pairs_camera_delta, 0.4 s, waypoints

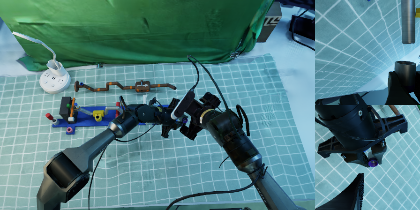R 120 28 717, -14 -8 99, 59 -81 2, 97. L 96 56 830, 72 14 68, 29 -95 -12, 22. Camera 902, 2 -43 -90

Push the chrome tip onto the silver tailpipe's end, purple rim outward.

R: position x=+1 y=-6 z=-15 rotation rx=+4.8 ry=+1.3 rz=-5.7 grip=+3 | L: position x=+6 y=-10 z=+18 rotation rx=-2.0 ry=-0.1 rz=-5.0 grip=-13
